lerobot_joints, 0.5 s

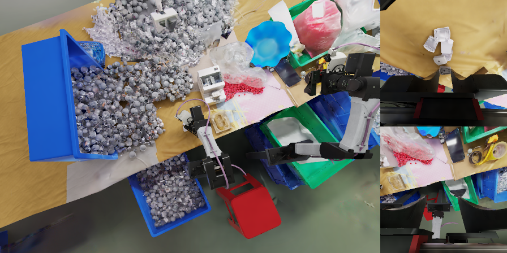R joints -11 86 112 -88 -5 -9, 274 -271 324, 47 0 -88, 0 -100 0, 87. L joints 6 80 38 -37 -9 -39, 216 257 29, 18 18 -97, 72 -69 0, 31. Camera 67 323 1117, 16 -2 -99, -16 -99 0
{"right_j1.pos": -10.6, "right_j2.pos": 85.7, "right_j3.pos": 111.6, "right_j4.pos": -88.2, "right_j5.pos": -5.0, "right_j6.pos": -9.2, "right_grip.pos": 100, "left_j1.pos": 6.0, "left_j2.pos": 79.7, "left_j3.pos": 38.1, "left_j4.pos": -37.0, "left_j5.pos": -9.3, "left_j6.pos": -39.4, "left_grip.pos": 36}

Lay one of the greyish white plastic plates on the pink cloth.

{"right_j1.pos": -10.6, "right_j2.pos": 85.7, "right_j3.pos": 111.6, "right_j4.pos": -88.2, "right_j5.pos": -5.0, "right_j6.pos": -9.2, "right_grip.pos": 100, "left_j1.pos": -3.5, "left_j2.pos": 74.7, "left_j3.pos": 44.6, "left_j4.pos": -46.1, "left_j5.pos": -8.6, "left_j6.pos": -35.5, "left_grip.pos": 24}
